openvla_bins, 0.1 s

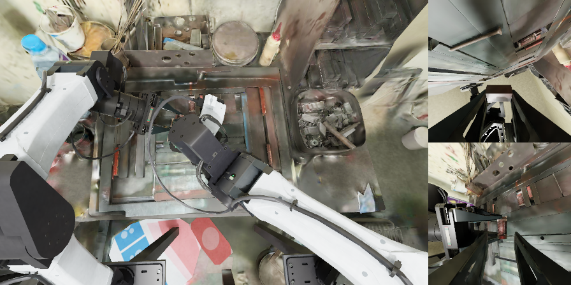R -72 -41 503, -43 -46 77, 80 19 57, 44. L -104 -56 534, 79 20 58, 29 -95 -7, 41. Camera 605, 1 -26 -97

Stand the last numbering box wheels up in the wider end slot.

126 127 130 128 128 128 117 128 128 128 128 128 128 0
